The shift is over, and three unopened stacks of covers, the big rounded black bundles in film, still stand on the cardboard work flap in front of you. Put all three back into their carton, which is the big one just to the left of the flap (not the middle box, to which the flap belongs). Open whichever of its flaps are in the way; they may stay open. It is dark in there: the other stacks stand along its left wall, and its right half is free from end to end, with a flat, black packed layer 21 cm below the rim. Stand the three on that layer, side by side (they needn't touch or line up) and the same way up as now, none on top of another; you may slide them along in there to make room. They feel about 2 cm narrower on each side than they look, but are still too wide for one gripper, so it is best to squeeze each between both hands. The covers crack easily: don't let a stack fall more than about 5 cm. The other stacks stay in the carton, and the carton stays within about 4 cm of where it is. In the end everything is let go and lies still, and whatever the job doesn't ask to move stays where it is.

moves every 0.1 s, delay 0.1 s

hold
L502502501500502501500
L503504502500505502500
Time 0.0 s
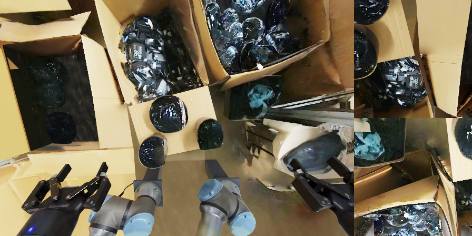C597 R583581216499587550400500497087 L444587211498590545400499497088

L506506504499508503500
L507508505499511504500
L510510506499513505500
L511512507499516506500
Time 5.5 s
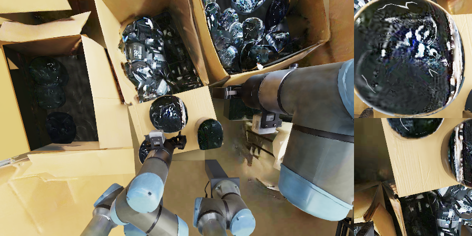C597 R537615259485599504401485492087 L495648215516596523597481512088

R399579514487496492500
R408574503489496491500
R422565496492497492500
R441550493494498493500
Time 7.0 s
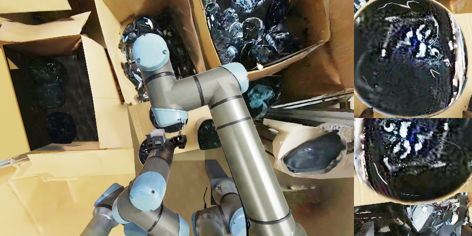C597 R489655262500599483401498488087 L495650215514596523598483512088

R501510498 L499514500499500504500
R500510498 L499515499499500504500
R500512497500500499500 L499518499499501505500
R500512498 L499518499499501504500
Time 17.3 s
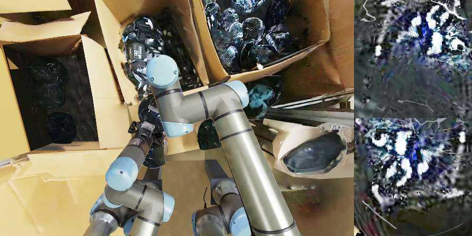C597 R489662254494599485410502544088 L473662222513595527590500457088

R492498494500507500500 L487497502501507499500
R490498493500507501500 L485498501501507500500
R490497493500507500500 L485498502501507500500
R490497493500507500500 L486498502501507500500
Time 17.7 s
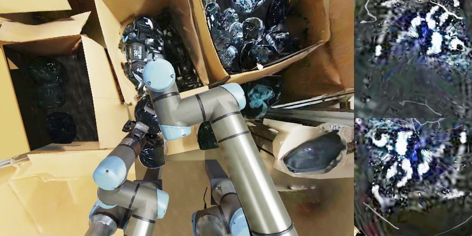C597 R486662252493599485414502551088 L468662222516595526586499449088

R490497493499507500500 L486497502501508500500
R490498492499507501500 L486497502501508500500
R489498492500508501500 L485497502501508500500
R489498493500508501500 L486498502500507500500
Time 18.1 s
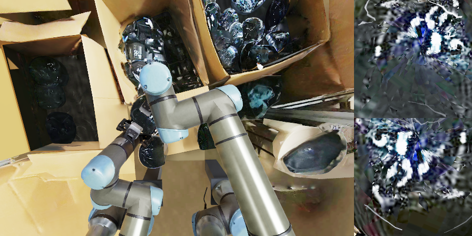C597 R484661250492599485419502559088 L463661222518595525581500441088

R490497493500507500500 L487498502500507500500
R491497494500506501500 L489498502500506500500
R491497494500505501500 L489498502501506500500
R491498494500505501500 L491498502501505500500
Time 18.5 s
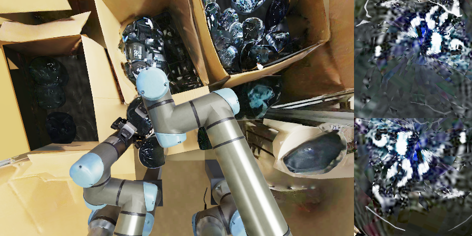C597 R481661248491599487425502566088 L457661222520595522575500434088

R494498495500503500500 L494498502501504500500
R494498496500503500500 L495498502501503499500
R494497496500503500500 L495498502501503499500
R493497496500504500500 L494498502500504500500
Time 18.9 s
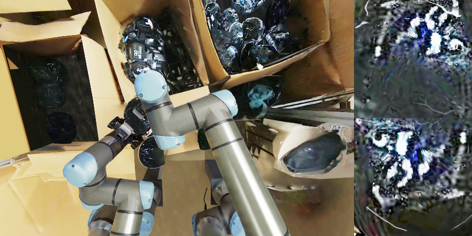C597 R479661247490599487428502569088 L454661222521595522572500431088

R494497496500503501500 L495498502500504500500
R494498496500503501500 L496498502500504500500
R494498496 L496499502501503500500
R495498497500503500500 L496499502
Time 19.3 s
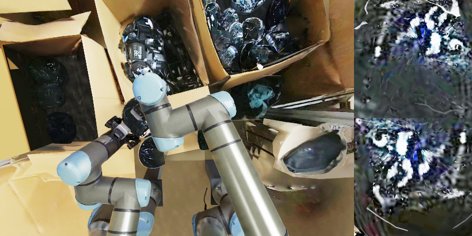C597 R478661246490599487431502572088 L452661222522595521569500428088

R496498497 L498499502501502500500
R496498497 L498498502
R496498497500501501500 L499498502500502499500
R495498497 L498498502
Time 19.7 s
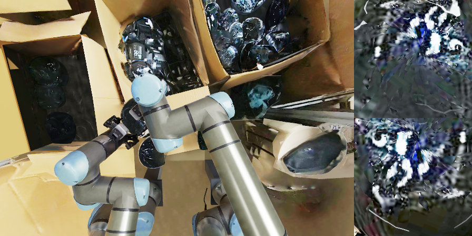C597 R477661246490599488433502574088 L451661222522595520567500426088

R495497497500502501500 L498499502500502500500
R496497497 L498499502
R496497497500502501500 L498499502501502500500
R496498497 L499499502
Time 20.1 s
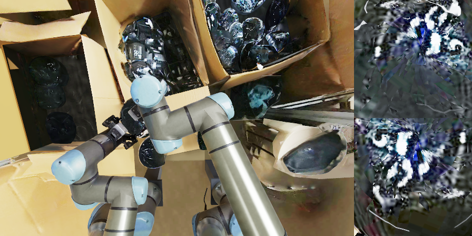C597 R476660245489599488434502575088 L449661222523595519566500425088

R496498498 L499498502501502499500
R496498498500501500500 L499498502
R496498497 L498498502501502500500
R496498498500502500500 L499499502
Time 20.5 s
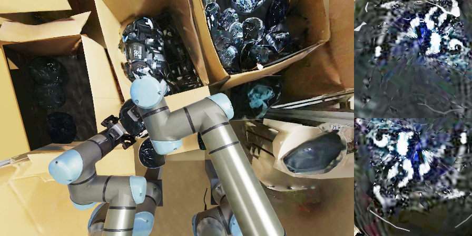C597 R475660245489599488436502576088 L448660222524595520565499424088

R496498498 L499499502500502500500
R496498498 L498499502
R496498497500501501500 L499499502500502500500
R496498498 L500499502
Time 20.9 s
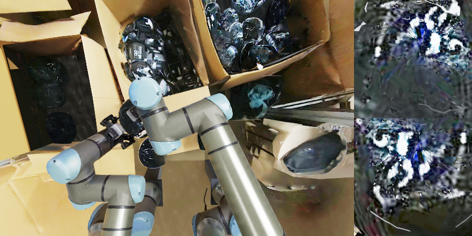C597 R475660244489599488437502578088 L447660222524595519563499423088

R497498498 L501499502
R497498499 L501498502
R497498499 L501498502
R497498499 L501499502
R497498499 L501499502
R497498499 L501499502
R497498499 L502499502
R497498499 L502499502
R497498499 L502498502
R497498499 L502499501
R497498499 L502499501
R497498499 L502499502
R492498498 L496499501
R486498497 L490499500
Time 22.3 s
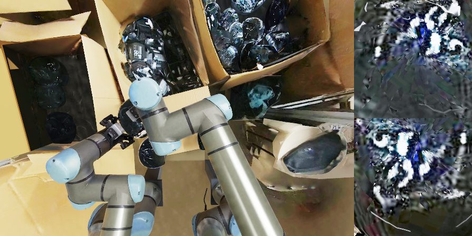C597 R475660244489599488438502578088 L447661222524595518563499422088

R481499497 L485499500
R481499497 L485499500
R481499497 L485499500
R486499497 L490499500
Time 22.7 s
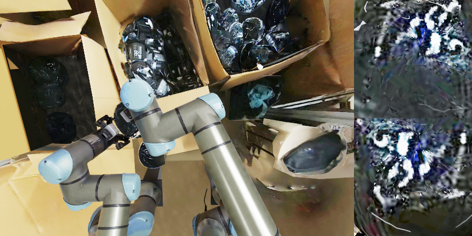C597 R469660243489599488438502578088 L441661222524595519563500422088

R486500497 L490499500
R485500497 L489499500
R481500496 L485499500
R481499496 L485500500
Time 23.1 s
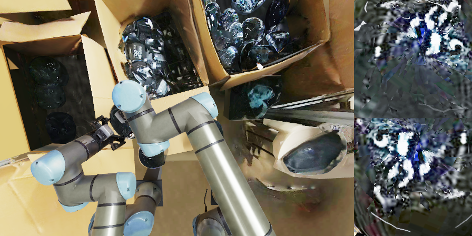C597 R464660243489599488438502578088 L437661221524595519563500422088

R481499496500501500500 L485500500
R481499497 L485500500
R482500497 L486499500501501499500
R483500497 L487499500
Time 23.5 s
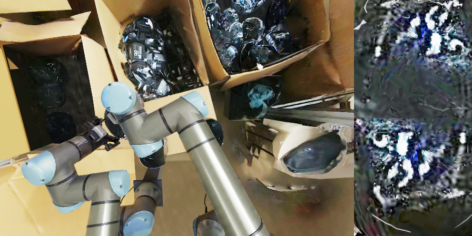C597 R459660242489599489438502579088 L431661220524595519563500422088

R482500496 L487499499
R482499496 L486499499
R481499496 L485500500
R481499497 L485500500
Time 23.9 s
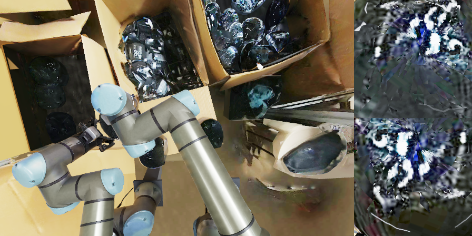C597 R453661241489599489438502579088 L425661219524595519562500422088

R481500497 L485500500
R481500496 L485499499
R481499496 L485500500
R482499496 L486500500500501500500
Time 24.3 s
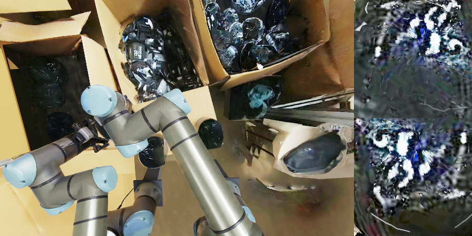C597 R447661240489599489438502579088 L419661219524595519562500422088

R482499497 L487500500
R482500496 L486499499
R481499496 L485500499
R481499496500501501500 L485500500
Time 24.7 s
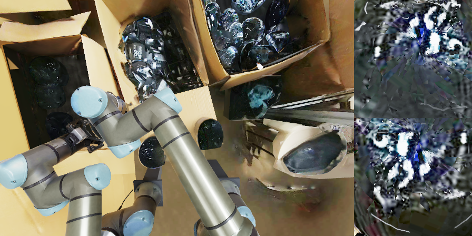C597 R441661240489599489438502579088 L413661218524595519562500421088

R481499497 L486500500
R481500497 L486500500
R481499496 L486500499
R482499496 L486500499
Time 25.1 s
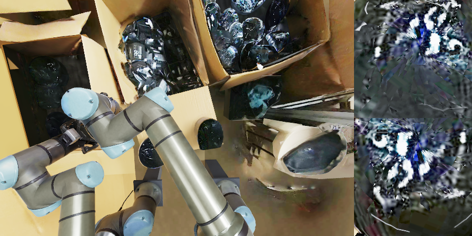C597 R435661239489599489439502579088 L407661217524595519562500421088

R482499496 L486500500
R482499496 L486500500
R481499496 L486500500
R481499496 L485500499500501500500
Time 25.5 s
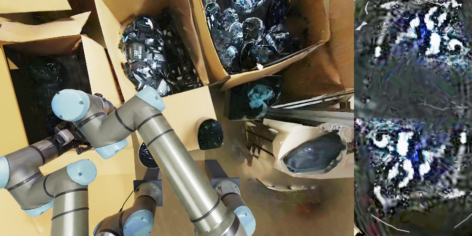C597 R430661238489599489439502579088 L402661217524595519562500421088

R481500496 L485500500
R481500496 L485500500
R481499496 L486500500
R482499496 L487500499
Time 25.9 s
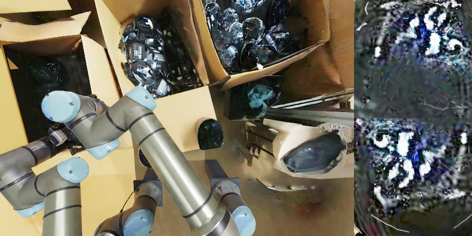C597 R424662237489599489439502579088 L396661216524595518561500421088

R482499496 L487500499
R482499496 L486500500
R481499496499501501500 L485500500
R481499496 L485500500
